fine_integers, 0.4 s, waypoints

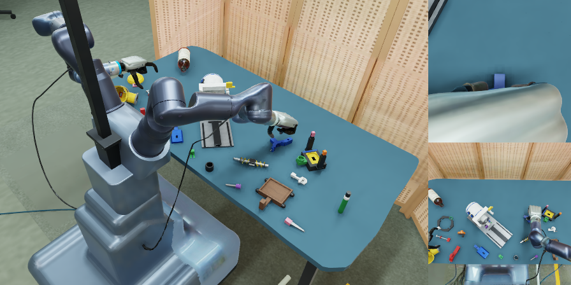R 525 -219 59, 9 34 -94, 97 -23 1, 34, tips -11 90 121, -27 118 148, -30 77 98, -43 78 81, -58 81 72. L 337 373 128, 37 -45 -82, 93 13 35, 95, tips -1 68 140, 11 148 149, 17 78 90, 32 83 76, 51 85 69. Camera -399 -758 994, 52 50 -69, 70 -71 1
52477,-21905,5917,-22741,-17961,-4173,3391,-1098,9028,12129,-2713,11793,14803,-2967,7655,9771,-4286,7824,8142,-5836,8105,7212,33736,37303,12752,17492,18267,-955,9499,-90,6846,13998,1090,14780,14892,1683,7819,9041,3181,8331,7577,5054,8546,6852

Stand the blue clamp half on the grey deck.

52616,-20436,1232,-22767,-17938,-3926,3246,-1099,9027,12130,-2713,11795,14804,-2967,7655,9771,-4286,7824,8143,-5836,8105,7212,33736,37303,12753,17492,18267,-955,9431,-90,6845,13998,1090,14781,14892,1683,7819,9041,3181,8331,7577,5054,8546,6852
